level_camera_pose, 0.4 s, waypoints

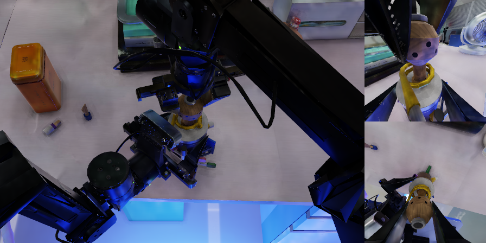R 9 516 309, -4 100 5, 96 3 29, 44. L 4 588 306, 67 8 74, 74 -1 -67, 73. Camera 682, -1 88 48, 100 1 0
R502629327496600505596503529044 L501647327567508574574499433073

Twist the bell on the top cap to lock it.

R502629327494600505583508445033 L501647326567508574574500433032
